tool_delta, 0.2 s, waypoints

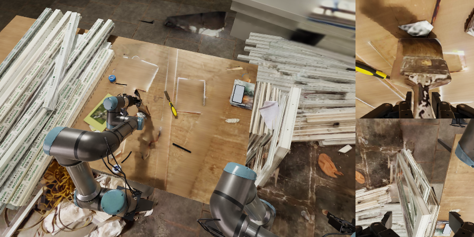R 641 836 -35, 12 88 47, -97 0 25, 88. L -280 1149 693, 33 77 55, -85 -1 52, 35. Camera 1358, 0 90 43, 100 0 0

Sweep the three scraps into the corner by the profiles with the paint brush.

L519500484503500503465
